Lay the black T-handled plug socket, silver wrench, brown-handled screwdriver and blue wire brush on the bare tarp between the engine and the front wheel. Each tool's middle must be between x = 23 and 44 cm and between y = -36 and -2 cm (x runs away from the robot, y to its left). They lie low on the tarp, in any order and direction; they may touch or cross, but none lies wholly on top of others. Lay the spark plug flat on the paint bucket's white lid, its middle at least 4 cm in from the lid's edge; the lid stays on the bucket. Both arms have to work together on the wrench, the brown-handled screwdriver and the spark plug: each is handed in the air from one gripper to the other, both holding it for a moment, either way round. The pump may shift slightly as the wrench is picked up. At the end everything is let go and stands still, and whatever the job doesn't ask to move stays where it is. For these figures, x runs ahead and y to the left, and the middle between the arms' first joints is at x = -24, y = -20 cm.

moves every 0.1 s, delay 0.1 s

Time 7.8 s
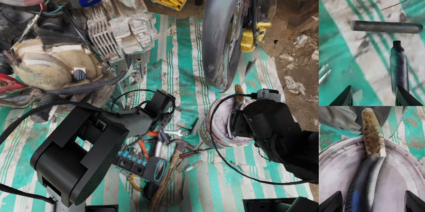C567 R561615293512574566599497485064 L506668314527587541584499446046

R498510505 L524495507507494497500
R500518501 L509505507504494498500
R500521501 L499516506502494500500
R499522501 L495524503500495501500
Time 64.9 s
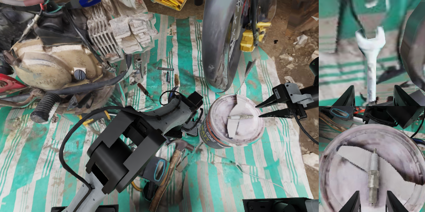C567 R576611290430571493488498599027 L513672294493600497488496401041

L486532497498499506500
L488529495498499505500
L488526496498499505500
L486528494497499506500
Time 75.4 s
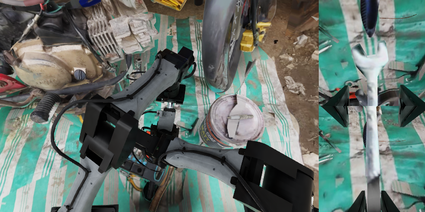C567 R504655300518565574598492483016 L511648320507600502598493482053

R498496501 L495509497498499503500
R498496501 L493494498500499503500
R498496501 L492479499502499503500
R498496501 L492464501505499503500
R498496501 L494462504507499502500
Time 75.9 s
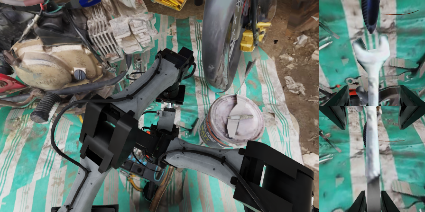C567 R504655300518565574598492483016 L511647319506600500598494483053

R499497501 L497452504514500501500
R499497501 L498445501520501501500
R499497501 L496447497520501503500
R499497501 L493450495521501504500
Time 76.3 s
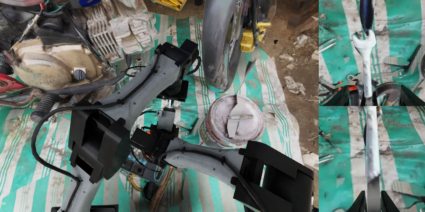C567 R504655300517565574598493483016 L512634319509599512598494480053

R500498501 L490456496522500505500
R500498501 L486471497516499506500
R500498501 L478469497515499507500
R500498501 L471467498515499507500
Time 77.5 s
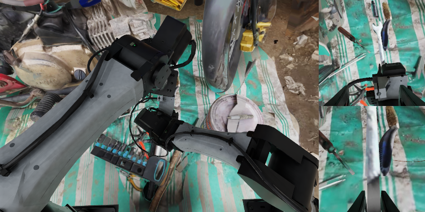C567 R501654314505567574600500494016 L497603317508589544598502478053

R497515527494486496490 L461481493
R497511528495485497490 L465480494501501502500
R494508530495484499490 L465480494501501503500
R493508536495483499490 L460474496502500502500
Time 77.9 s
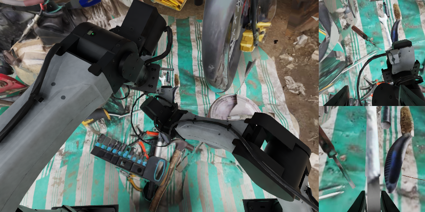C567 R501658322497571571600498506016 L486596316507589545598503479053

R496507530496486499490 L466473498504500502500
R496509528495485499490 L467477489503500501500
R495510527494483499490 L465484479501500502500
R495511531494482499490 L459490471499500502500
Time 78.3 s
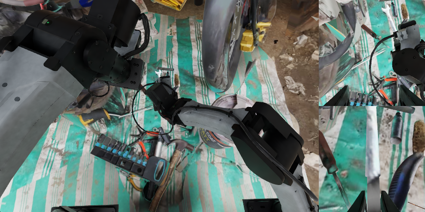C567 R500660332489573567598498518016 L477590315507589546598502480053

R498510525495485499490 L465498474498500503500
R497513527495484499490 L477503484497501503500
R493516531494483500490 L488507491497501503500
R493515531495483501490 L490508493497501504500
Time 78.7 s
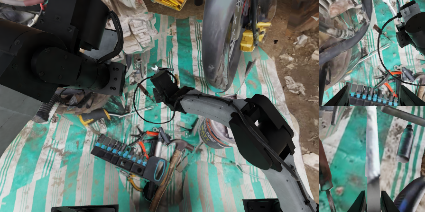C567 R499662341481577561595499530016 L469586309508588547598502481053

R494524525498487502490 L496508498498501503500
R493532519500490503490 L502507503499502503500
R493533509500493502490 L501507502499502503500
R496529503499494501490 L499507503499501503500
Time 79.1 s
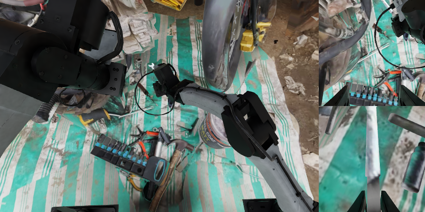C567 R498670350475577558592501539016 L469587309508589546598502480053

R498519502499496501490 L498504502500501503500
R497509505501497502490 L497504502
R499508504500497502516 L497504502
R501507503500497501515 L497504501500501503500
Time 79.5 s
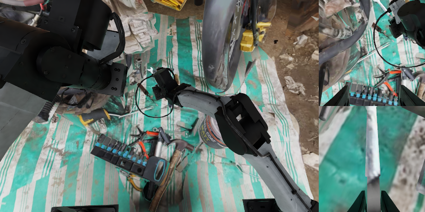C567 R497676350474578557591501541017 L469587309508589545598502480053

R501506502499497501512 L497504501500501503500
R502508501 L497504501500501503500
R502508501 L497504501500501503500
R503508501 L497504501500501503500
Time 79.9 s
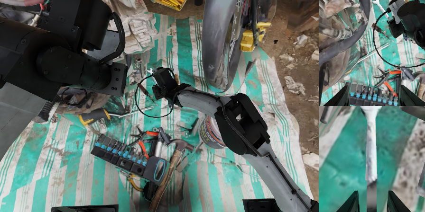C567 R497675350473577558591501541030 L469587310508589546598502480053

R502493497 L497504501500501503500
R502478493500498501500 L497504500
R501464489 L497505500
R500461491501497501500 L497505500
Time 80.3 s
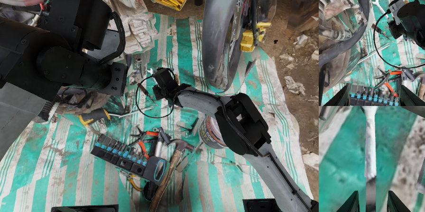C567 R498675349474578557591501541030 L470587310508588546598502479053

R499452489502498503500 L497505499
R499450482502498503500 L497505499
R499450475501499503500 L497505499
R498457480502499503500 L497505499
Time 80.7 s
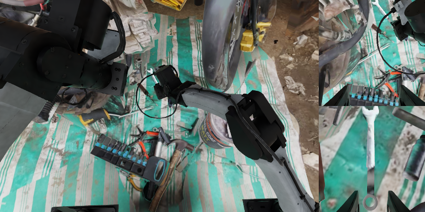C567 R499665345473578557591501542030 L470587310508588546598502478053

R500459477 L497504499
R505463472 L497504499
R507462468 L497504499
R504464475 L497504499
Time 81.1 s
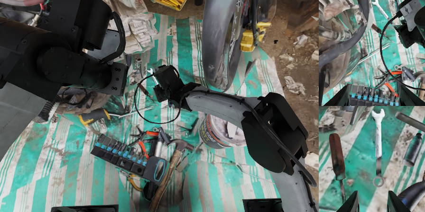C567 R499655336472578557590501543030 L470587310508588546598502478053

R504463475501501503500 L497505499
R507465471501501503500 L497504499
R509465466 L498503499
R507469472 L498502500
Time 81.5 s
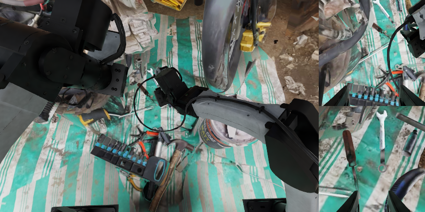C567 R499646328471577557590502543030 L469588310507589546598503478053

R510471471 L498502500
R516475467500502500500 L498502500
R519476462499502499500 L498502500
R520473462 L498502500
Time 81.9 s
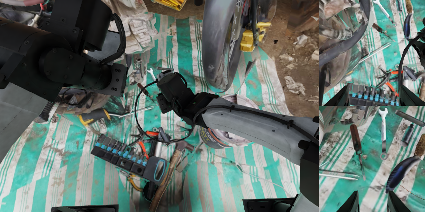C567 R502638318472577557590501543030 L469588310507589546598503478053

R522472464
R524475466
R523478469
R520482473
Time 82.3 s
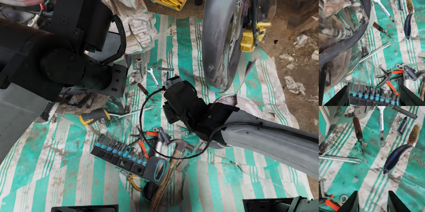C567 R507630307472577558591501543030 L469588310507589545598504479053

R518486477500500501500
R516489480
R515492483
R513494485
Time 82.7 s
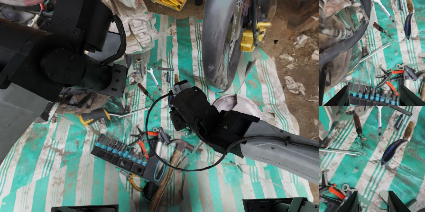C567 R511625301471576558590501543030 L469588310507589545598504479053

R510496488
R508498491
R507500493
R507504494499500499500
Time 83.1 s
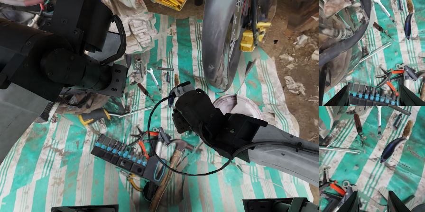C567 R512624299471576558590501543030 L469588310507589545598504479053

R506506494
R505509495
R505512495498500498500
R504512495
R504512495
R504512495
R505512496
R505512496
R505512495
R505512496
R505512496
R505512496
R505512496
R505512496
R504510496
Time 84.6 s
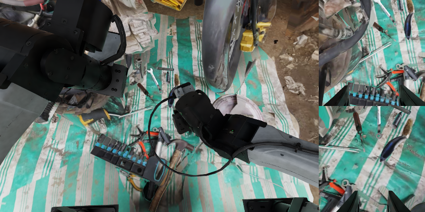C567 R513625298472576558590501543030 L469588310507589545598504479053

R502506497
R501502499
hold
R501502499
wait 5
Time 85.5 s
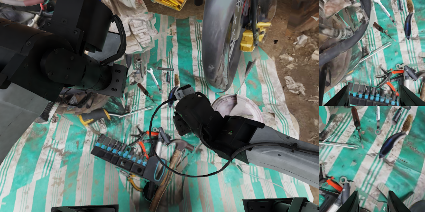C567 R514627298473577557590500543030 L469588310507589545598504479053

hold
hold
hold
hold
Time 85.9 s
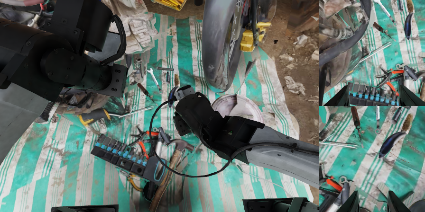C567 R514627298473578557590500543030 L469588310507589545598504479053

hold
hold
hold
hold
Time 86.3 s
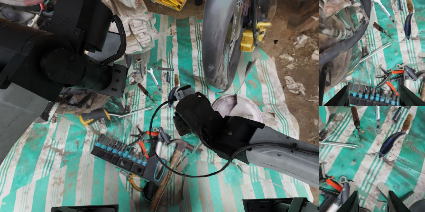C567 R514627298473578557590500543030 L469588310507589545598504479053

hold
hold
hold
hold
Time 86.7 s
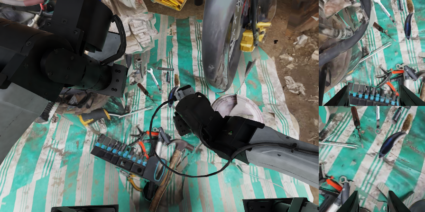C567 R514627298473578557590500543030 L469588310507589545598504479053

done
